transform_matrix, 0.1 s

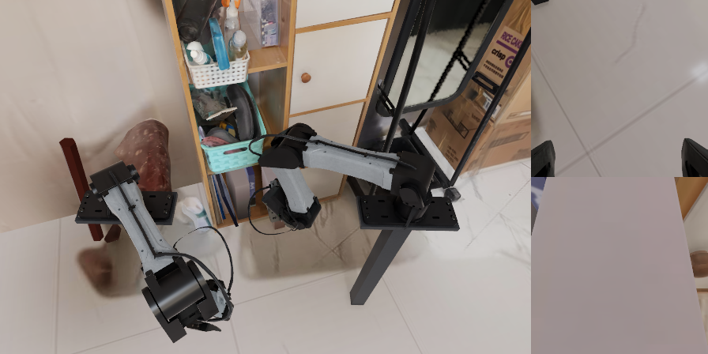R 248 -36 159, 72 21 -66, 30 -95 3, 40. L -140 113 222, -8 -61 -79, -97 25 -9, 79. Camera -440 -9 1206, 61 1 -80, 2 -100 0
right matrix: 0.623 0.300 0.722 0.248 0.218 -0.953 0.209 -0.036 0.751 0.027 -0.659 0.159; gripper: 0.040
left matrix: -0.248 -0.965 -0.082 -0.140 -0.755 0.246 -0.607 0.113 0.607 -0.089 -0.790 0.222; gripper: 0.079

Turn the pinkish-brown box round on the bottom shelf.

right matrix: 0.610 0.320 0.725 0.288 0.224 -0.947 0.229 -0.018 0.760 0.023 -0.650 0.158; gripper: 0.000
left matrix: -0.256 -0.964 -0.072 -0.135 -0.771 0.248 -0.587 0.120 0.584 -0.095 -0.807 0.217; gripper: 0.080
